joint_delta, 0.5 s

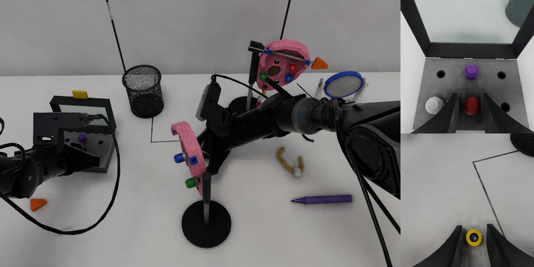R joints 23 140 -90 69 37 -108, 442 13 12, 18 69 -71, 97 -25 0, 24. L joints -4 109 -40 -1 -20 1, 415 268 45, 70 -6 -71, -9 -100 0, 24. Camera 2 0 623, 62 0 -78, -1 -100 -1

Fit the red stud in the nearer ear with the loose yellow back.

R500500500503499495476 L499500500493499502476
